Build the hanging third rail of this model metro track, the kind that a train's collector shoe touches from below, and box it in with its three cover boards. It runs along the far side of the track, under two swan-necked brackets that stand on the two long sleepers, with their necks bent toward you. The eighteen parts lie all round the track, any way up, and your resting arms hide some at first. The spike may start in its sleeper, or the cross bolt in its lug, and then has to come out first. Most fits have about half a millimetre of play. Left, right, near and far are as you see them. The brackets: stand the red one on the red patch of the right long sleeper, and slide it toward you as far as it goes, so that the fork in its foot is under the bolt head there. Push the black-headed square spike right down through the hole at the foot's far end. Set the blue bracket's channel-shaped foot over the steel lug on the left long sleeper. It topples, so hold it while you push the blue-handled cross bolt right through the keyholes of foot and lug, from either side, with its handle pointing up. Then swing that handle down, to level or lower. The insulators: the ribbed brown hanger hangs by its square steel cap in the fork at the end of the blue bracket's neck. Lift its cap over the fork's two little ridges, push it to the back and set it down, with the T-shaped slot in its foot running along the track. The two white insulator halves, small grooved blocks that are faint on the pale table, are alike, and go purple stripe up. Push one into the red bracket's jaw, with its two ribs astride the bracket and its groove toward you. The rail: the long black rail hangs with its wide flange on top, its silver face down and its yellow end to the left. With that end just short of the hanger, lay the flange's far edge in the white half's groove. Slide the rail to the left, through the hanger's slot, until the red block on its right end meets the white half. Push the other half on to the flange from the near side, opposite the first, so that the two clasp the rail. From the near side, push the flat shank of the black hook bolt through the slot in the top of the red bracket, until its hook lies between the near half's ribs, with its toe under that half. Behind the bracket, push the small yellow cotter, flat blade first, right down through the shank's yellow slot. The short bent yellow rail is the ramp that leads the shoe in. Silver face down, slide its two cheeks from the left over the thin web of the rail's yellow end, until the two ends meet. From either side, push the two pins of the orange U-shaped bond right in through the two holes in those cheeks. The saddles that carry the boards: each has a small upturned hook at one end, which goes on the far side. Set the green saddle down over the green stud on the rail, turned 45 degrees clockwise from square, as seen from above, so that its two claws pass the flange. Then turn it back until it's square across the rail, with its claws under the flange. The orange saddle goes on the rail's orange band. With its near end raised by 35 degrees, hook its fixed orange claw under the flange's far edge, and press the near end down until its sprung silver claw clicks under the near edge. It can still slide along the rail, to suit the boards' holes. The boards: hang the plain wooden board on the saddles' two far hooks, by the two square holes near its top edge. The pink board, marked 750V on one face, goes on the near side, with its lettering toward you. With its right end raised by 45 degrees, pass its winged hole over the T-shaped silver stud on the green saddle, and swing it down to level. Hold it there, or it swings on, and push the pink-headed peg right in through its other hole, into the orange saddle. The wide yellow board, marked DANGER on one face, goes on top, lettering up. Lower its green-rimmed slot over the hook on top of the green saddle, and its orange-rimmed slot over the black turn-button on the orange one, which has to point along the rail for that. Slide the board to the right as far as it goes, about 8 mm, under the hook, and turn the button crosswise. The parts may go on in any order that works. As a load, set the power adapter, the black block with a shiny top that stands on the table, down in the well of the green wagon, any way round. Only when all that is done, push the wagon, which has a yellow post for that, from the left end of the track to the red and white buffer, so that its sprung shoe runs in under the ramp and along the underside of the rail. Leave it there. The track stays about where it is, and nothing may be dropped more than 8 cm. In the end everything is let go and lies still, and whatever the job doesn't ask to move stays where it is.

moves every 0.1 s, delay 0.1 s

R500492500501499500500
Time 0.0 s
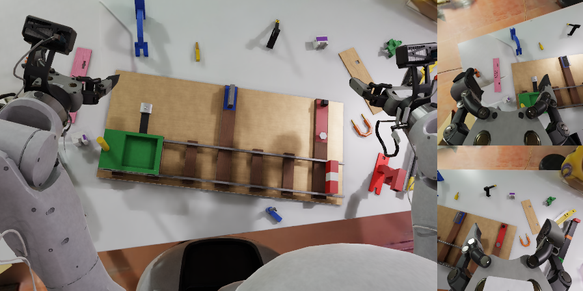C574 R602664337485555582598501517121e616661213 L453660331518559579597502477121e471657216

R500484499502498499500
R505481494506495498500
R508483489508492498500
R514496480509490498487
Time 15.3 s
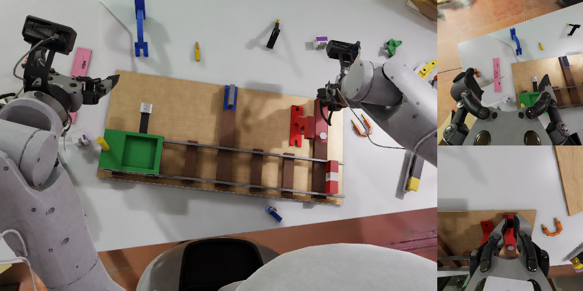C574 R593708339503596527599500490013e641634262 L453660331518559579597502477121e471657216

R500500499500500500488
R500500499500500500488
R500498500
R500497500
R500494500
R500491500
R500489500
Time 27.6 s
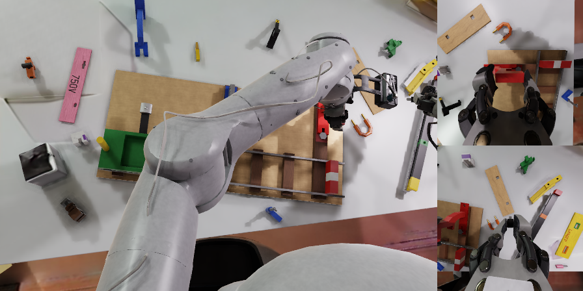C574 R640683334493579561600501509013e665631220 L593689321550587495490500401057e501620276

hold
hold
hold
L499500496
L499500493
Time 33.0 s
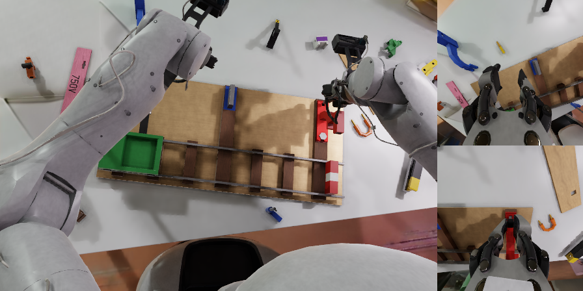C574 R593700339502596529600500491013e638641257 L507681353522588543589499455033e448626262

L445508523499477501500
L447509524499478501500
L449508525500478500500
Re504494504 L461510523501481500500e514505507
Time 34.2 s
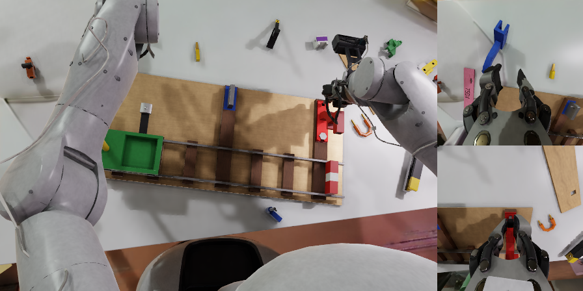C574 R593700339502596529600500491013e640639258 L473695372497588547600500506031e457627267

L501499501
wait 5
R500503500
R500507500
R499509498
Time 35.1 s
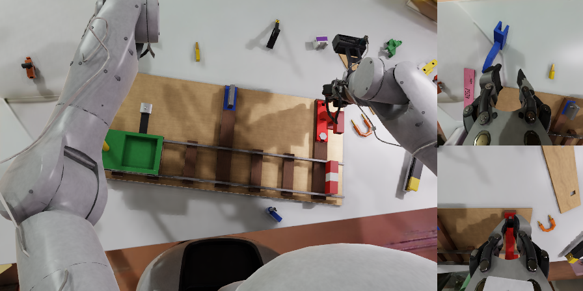C574 R594701339503595530600500491013e640639258 L474694372497588547600500506031e457627267

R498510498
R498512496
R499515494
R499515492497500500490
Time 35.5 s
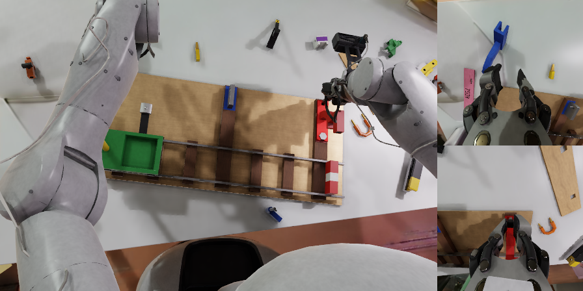C574 R593701341502595532600501491013e639640258 L474694372497588547600500506031e457627267

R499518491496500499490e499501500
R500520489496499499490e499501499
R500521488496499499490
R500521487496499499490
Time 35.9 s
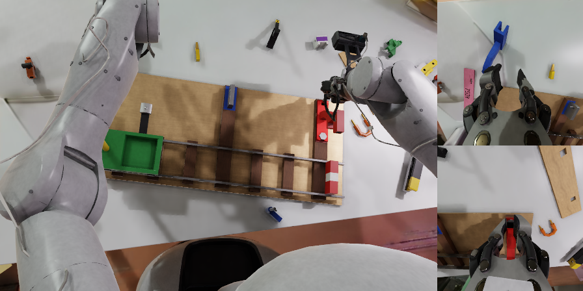C574 R593701342502594533600501491014e639639258 L474694372497588547600500506031e457627267

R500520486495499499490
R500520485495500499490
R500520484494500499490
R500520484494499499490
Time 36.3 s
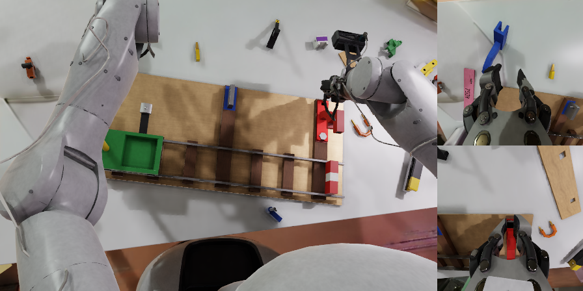C574 R593701343502594534600501491014e639639258 L474694372497588547600500506031e457627267

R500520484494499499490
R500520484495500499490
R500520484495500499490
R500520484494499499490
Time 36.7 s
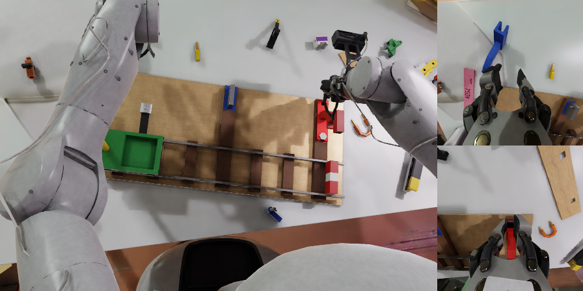C574 R593701343502594534600501491014e639639258 L474694372497588547600500506031e457627267

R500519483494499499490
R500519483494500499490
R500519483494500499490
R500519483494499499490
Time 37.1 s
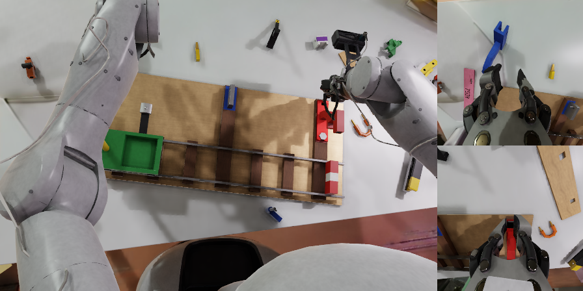C574 R593701343502594534600501491014e639639258 L474694372497588547600500506031e457627267

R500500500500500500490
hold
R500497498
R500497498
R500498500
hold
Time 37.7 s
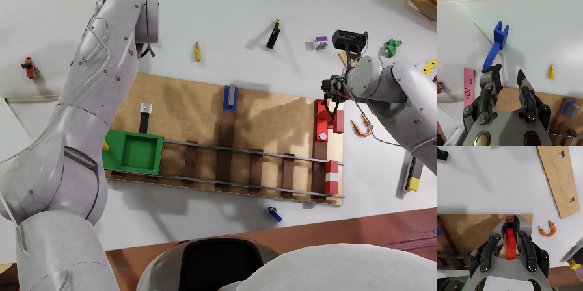C574 R593701343502594534600501490014e639639258 L474694372497588547600500506031e457627267

hold
L507498497
L514497494500500499500
L527497487499504492500
L534498483499506487500
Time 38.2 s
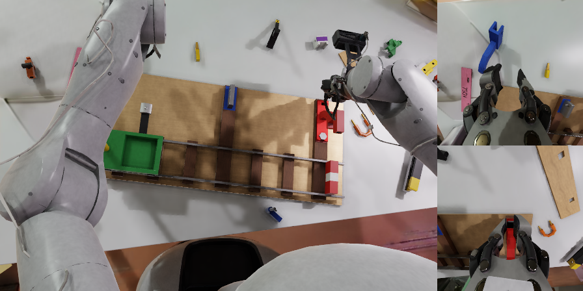C574 R593701343502594534600501490014e639639258 L479693371500588548600497505031e456628266

L541496479499507484500
L548496476498508482500
L550497475498509481500
L550498476498509480500
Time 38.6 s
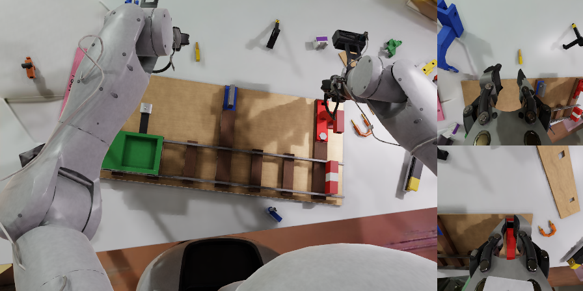C574 R593701343502594534600501491014e639639258 L500691361531585543595470492031e455634260

L551500476498508480500e511520484
L552500476499508480500e515520485
L553502474498509480500
L551503475498509481500
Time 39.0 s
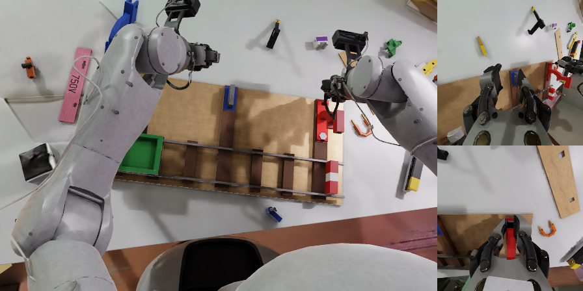C574 R593701343502594534600501491014e639639258 L519690352556574536583447482031e459640255

L552504476498508480500
L552506476498508480500
L551508476497508481500
L550509476497508481500
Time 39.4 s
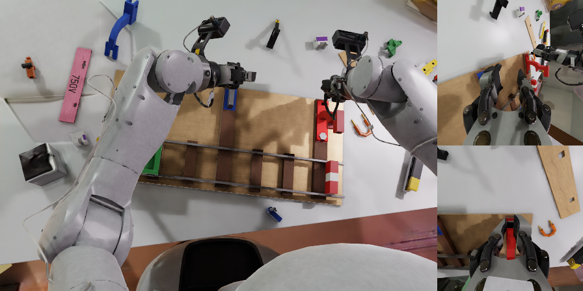C574 R593701343502594534600501491014e639639258 L544691341582552524557423473031e468645252

L545509479498507483500
L540510481498506485500e531504503
L529508486498504491500e524503502
L520507491498501496500
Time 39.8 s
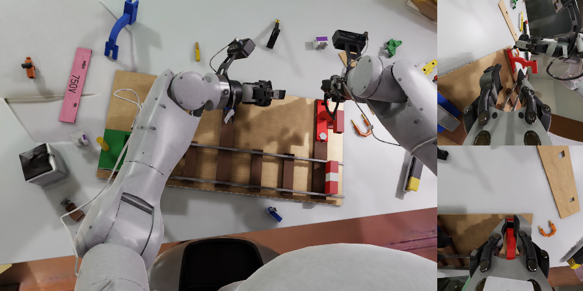C574 R593701343502594534600501491014e639639258 L559694334592535516539413470031e477647253

L513504494
L510504494
L504503496
L501501498
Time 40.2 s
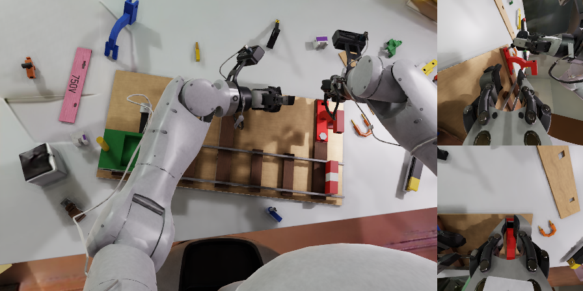C574 R593701343502594534600501491014e639639258 L565696331593533515536412470031e481647252

hold
hold
R499500498500500500507
R499500497
R501501497
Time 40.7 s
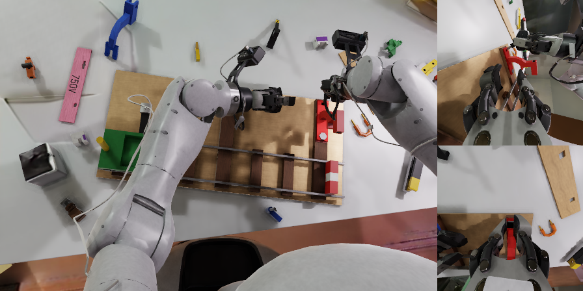C574 R593700343502594534600501491014e639639258 L565696331593533515536412470031e481647252

R502501498
R501503498
R501505498
R501506498
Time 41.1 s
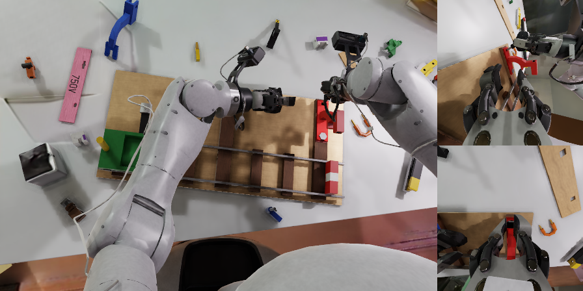C574 R593701342502594534600501491014e639639258 L565696331593533515536412470031e481647252

R500506498
R500504497499500500500
R499503496498500500500
R499502495497500500500
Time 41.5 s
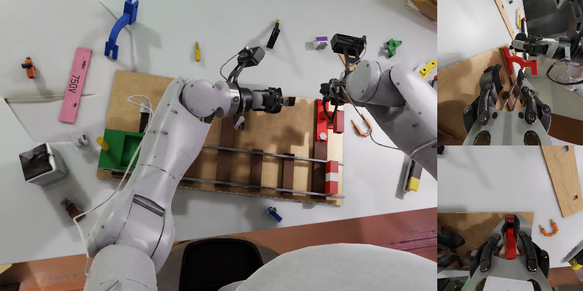C574 R593702341502594533600501491014e639640257 L565696331593533515536412470031e481647252

R499502495496500500500
R499503493495500501500
R498503493496500501500
R498503494
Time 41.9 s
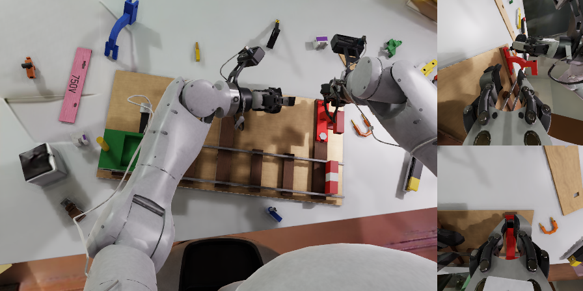C574 R593702340502596529600501491014e639639258 L565696331593533515536412470031e481647252

R499502497
R499502497
R499503497
R499503497
R499502497
R499502498
R499502498
R499501498
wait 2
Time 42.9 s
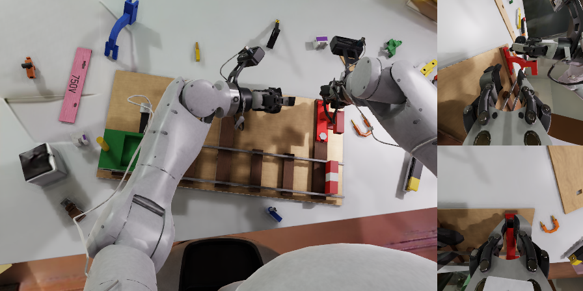C574 R593703339502596528600501490014e639639258 L565696331593533515536412470031e481647252

hold
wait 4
R500503501500499500500
R501506500
R501507500500499501500
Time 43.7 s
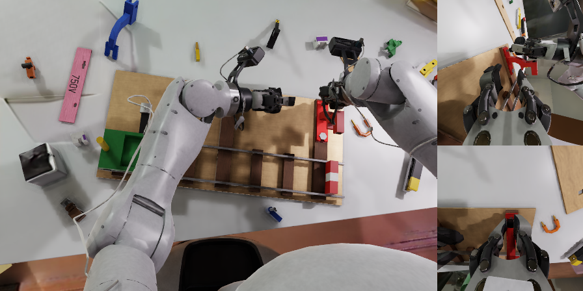C574 R592704338501596527600501491014e639639258 L565696331593533515536412470031e481647252

R501507500
R501504500
R500504500500499501500
R500506500
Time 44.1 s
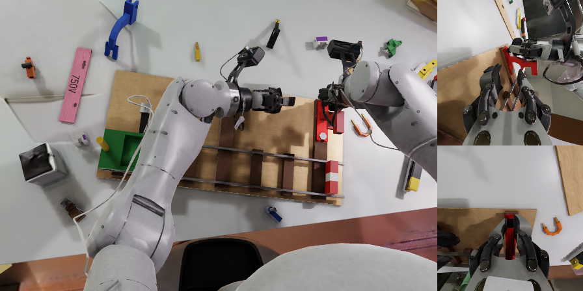C574 R593706338500596527600502493014e639640257 L565696331593533515536412470031e481647252

R500505500
R500503500
hold
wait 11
R500502500500499501517
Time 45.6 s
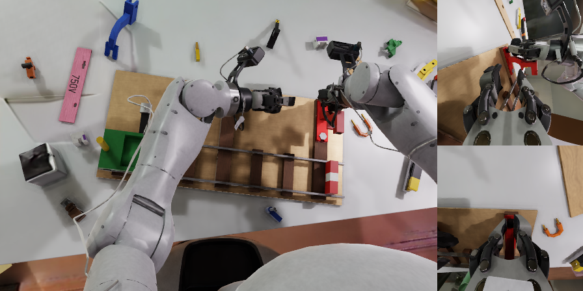C574 R593707338499596527600503493014e639641257 L565696331593533515536412470031e481647252

R500502500500499501517
R502500502500500500511
R502498503
R501498503
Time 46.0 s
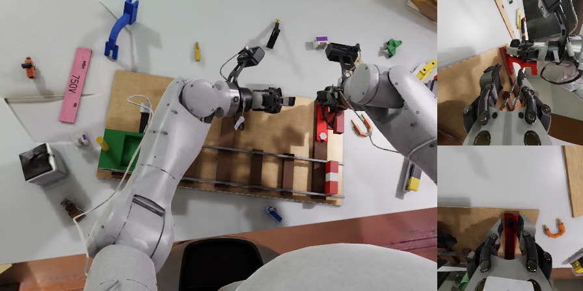C574 R592708337498596526600503494030e639641257 L565696331593533515536412470031e481647252

R500499502
hold
R500496500
R501494499
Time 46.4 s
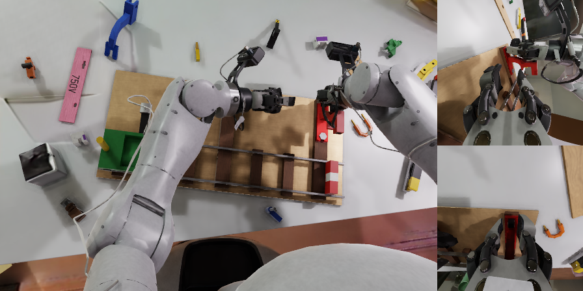C574 R592708338498596527600504494030e639641257 L565696331593533515536412470031e481647252

R501489497
R502485496
R501479495
R502475494
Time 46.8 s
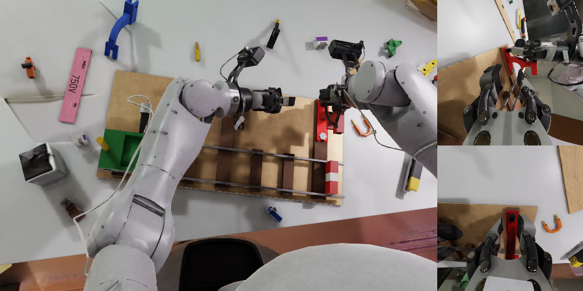C574 R592701336498596526600504494030e641639257 L565696331593533515536412470031e481647252

R502485497
R502496500
hold
hold
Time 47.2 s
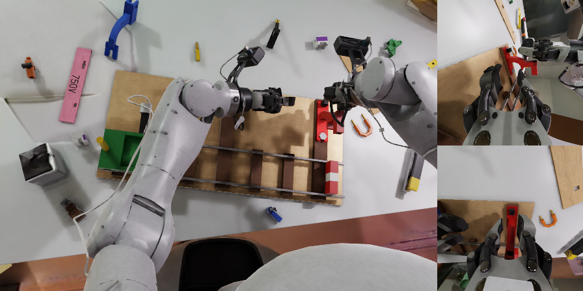C574 R592697335498596527600504494030e643638257 L565696331593533515536412470031e480648251

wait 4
L498498493501501501500
L496497485
L492496473507506504500
L490495465513511507500
L487494457518514509500
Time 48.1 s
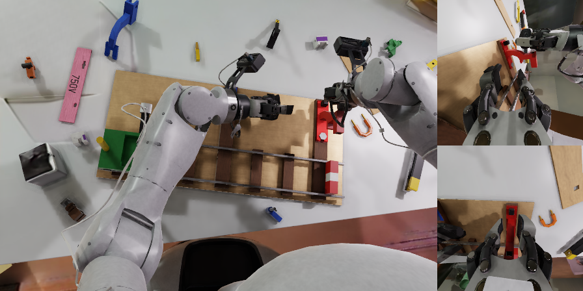C574 R592698335498596527600504494030e643637257 L562694324592536512538416462031e475650245

L485495451520515511500
L485497448520516511500
L486497448520516510500
L485500448520516511500e474498467
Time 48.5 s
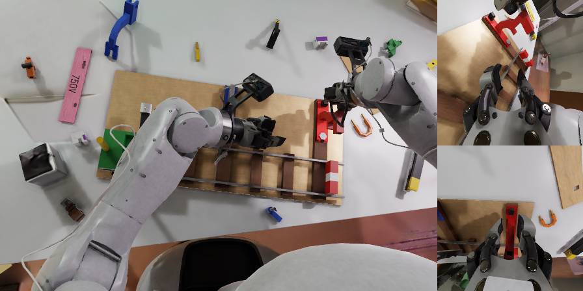C574 R592698335498596527600504494030e643637257 L554691303587549504536441428031e460651233

L484503448521516511500e476496466
L485505449520516510500
L485508448520516510500
L488511451519515510500
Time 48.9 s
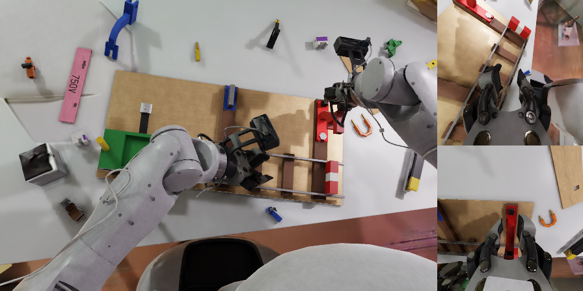C574 R592698335498596527600504494030e643637257 L548693285580560502525469408031e450649222

L490514453517514510500
L498515464513512507500
L504517473510510505500
L510516486507506503500
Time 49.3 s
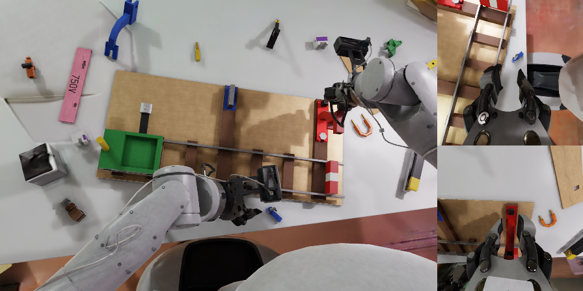C574 R592698335498596527600504494030e643637257 L544699270572569504510495401031e444645213

L514515492503503502500
L513511498
L511507500e503503509
L506503502e500500509
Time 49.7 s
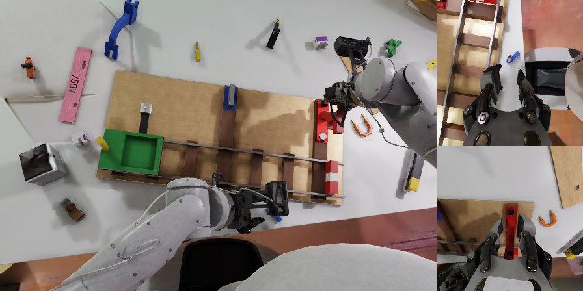C574 R592698335498596527600504494030e643637257 L549705267570571505506500400031e446647212

hold
hold
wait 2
L505505500
L510511501
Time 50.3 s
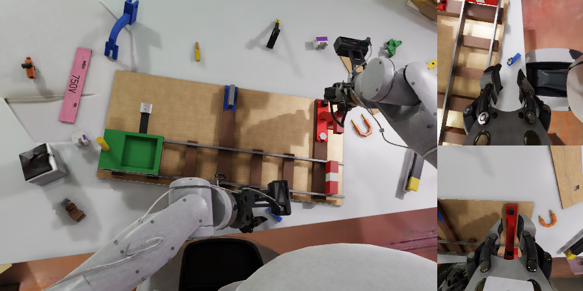C574 R592698335498596527600504494030e643637257 L549705268570571504506500400031e446647214

L513512501
L512510501
L510507501
L509506501
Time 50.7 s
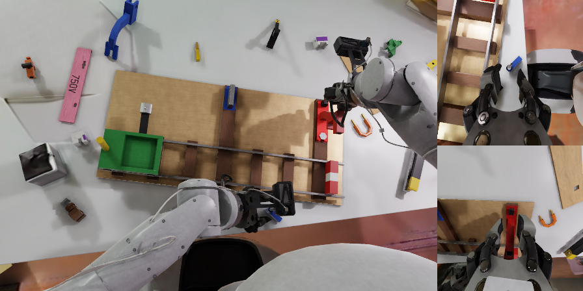C574 R592698335498596527600504494030e643637257 L553710268570571504506500400031e450649215

L506504501
L505502501
L503501501500500500469
L502500501500500500469
